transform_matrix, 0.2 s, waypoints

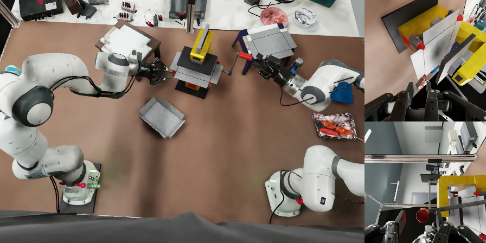R 513 -309 371, 61 79 0, 0 0 -100, 55. L 487 98 245, 13 -88 -46, 72 -23 65, 27. Camera -145 14 1286, 35 0 -94, 5 -100 2
right matrix: 0.792 0.000 0.610 0.513 -0.610 -0.005 0.792 -0.309 0.003 -1.000 -0.004 0.371; gripper: 0.055
left matrix: 0.679 0.721 0.135 0.487 0.421 -0.232 -0.877 0.098 -0.601 0.653 -0.461 0.245; gripper: 0.027

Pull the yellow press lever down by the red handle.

right matrix: 0.793 0.002 0.610 0.512 -0.610 -0.005 0.793 -0.309 0.005 -1.000 -0.003 0.370
